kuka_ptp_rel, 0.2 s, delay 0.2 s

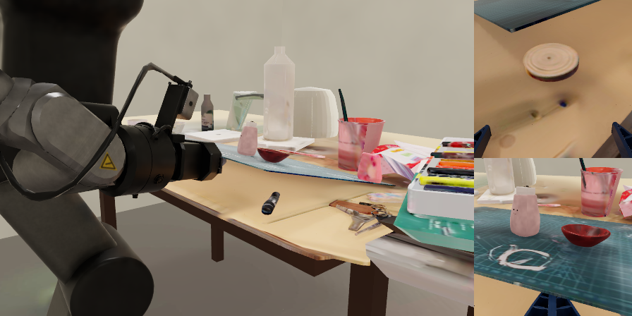R joints 55 -25 17 -114 17 -36 -73, 180 -152 71, 90 41 -16, 42 -91 0, 0. L joints 55 39 -14 -103 -17 -45 67, 107 221 12, 78 -52 -33, -55 -83 0, 94. Camera -142 -729 222, 51 83 -22, 85 -52 0

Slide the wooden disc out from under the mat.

L: PTP_REL {A1 -2.96, A2 -0.48, A3 -1.83, A4 -2.14, A5 -0.87, A6 4.99, A7 -1.16}
L: GRIP(93.0)
